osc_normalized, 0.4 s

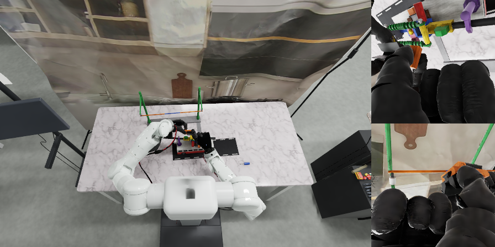R 433 -27 256, 56 79 -26, -52 9 -85, 20, tips 5 -146 196, -5 -162 186, -12 -132 120, 20 -127 119, 24 -145 107. L 445 13 255, -29 -76 -58, 86 5 -51, 8, tips -4 150 202, -2 159 188, -15 134 118, 3 130 110, 11 131 104. Camera -185 2 1382, 52 1 -85, -2 -100 -2

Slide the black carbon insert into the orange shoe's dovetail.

[0.004, -0.002, 0.004, 0.000, -0.001, -0.004, 1.00, 0.000, 0.000, 0.000, 0.000, 0.000, 0.000, 0.000, 0.000, 0.000, 0.000, 0.000, 0.000, 0.000, 0.000, 0.000, -0.003, -0.004, 0.001, 0.000, 0.000, 0.000, 0.63, -0.017, -0.020, 0.013, -0.008, 0.016, 0.011, 0.000, 0.000, 0.000, 0.000, 0.000, 0.000, 0.000, 0.000, 0.000]
